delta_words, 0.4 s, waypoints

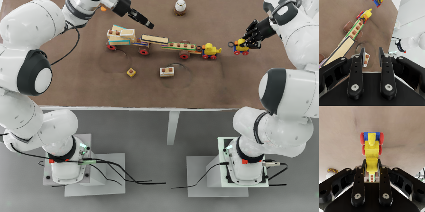R 368 1030 707, -51 86 7, -9 3 -100, 27. L -42 937 726, 79 57 -24, 29 -68 -67, 30. Camera 1153, 0 93 36, 100 0 0

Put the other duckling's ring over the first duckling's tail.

R left 22 down 18 away 1 tipnear 1 cw 1 close 26 L away 1 tipaway 0 close 1
